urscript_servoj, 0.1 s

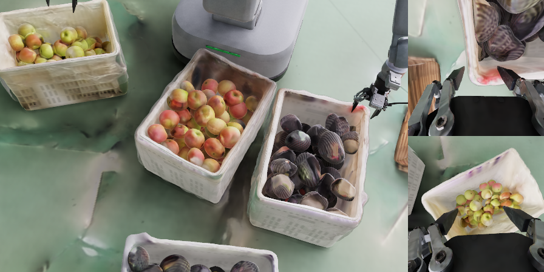R joints -55 -42 -41 106 95 0 -23, 235 -624 404, 39 -4 -92, 11 -99 9, 101. L joints 45 22 45 -95 -90 19 21, 204 612 275, 20 -7 -98, -1 -100 7, 75. Camera 1193 262 1496, -48 -13 -86, -33 94 4
servoj([-0.9656, -0.7313, -0.7206, 1.8508, 1.6627, 0.0003, -0.3975]) # right
rq_move(1) # right
servoj([0.7936, 0.3886, 0.7876, -1.6605, -1.5735, 0.3347, 0.3702]) # left
rq_move(67) # left

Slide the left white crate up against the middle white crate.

rq_move(0) # right
servoj([0.8006, 0.3946, 0.7970, -1.6514, -1.5658, 0.3280, 0.3763]) # left
rq_move(71) # left
